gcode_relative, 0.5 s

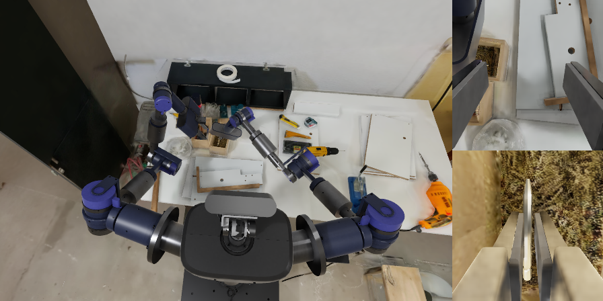R 602 109 58, 28 26 -92, -7 -96 -29, 6. L 457 163 326, 0 -45 -89, -100 0 0, 50. Camera -189 19 1314, 49 3 -87, 7 -100 0

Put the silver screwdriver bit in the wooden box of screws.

T1 G91 G1 X0.6 Y-0.6 Z-6.2 A0.2 B-0.1 C-0.5 S19.8
T2 G91 G1 X0.0 Y0.0 Z0.0 A0.0 B0.0 C0.0 S50.5
